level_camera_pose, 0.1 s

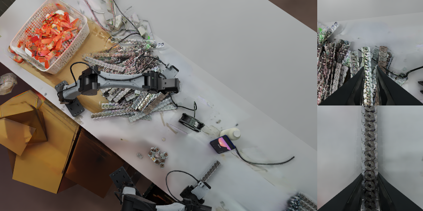R 182 1296 -212, 33 89 32, 75 -4 -67, 30. L 29 1220 325, 24 88 40, 77 8 -63, 27. Camera 1323, 0 99 16, 100 0 0
R545824197533589532575496433030 L507805331524588540577508437027

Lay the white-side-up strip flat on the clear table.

R543829197529590534573501432053 L505809333516588545578517440026
